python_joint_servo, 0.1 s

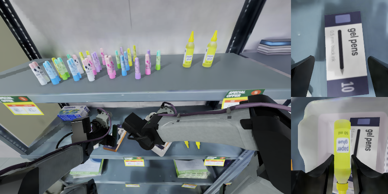R joints 60 92 59 -37 60 83, 276 -11 116, 83 -29 -47, -44 -87 -24, 27. L joints 15 59 14 12 29 17, 283 231 61, 84 -27 -48, -31 -95 1, 86. Camera -84 10 557, 82 7 -57, 6 -100 -3
right.servo_j([1.048, 1.611, 1.029, -0.648, 1.044, 1.456])
right.gripper.move(0.027)
left.servo_j([0.270, 1.033, 0.249, 0.207, 0.506, 0.291])
left.gripper.move(0.086)

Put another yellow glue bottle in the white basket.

right.servo_j([1.042, 1.646, 1.065, -0.721, 1.060, 1.487])
right.gripper.move(0.016)
left.gripper.move(0.087)
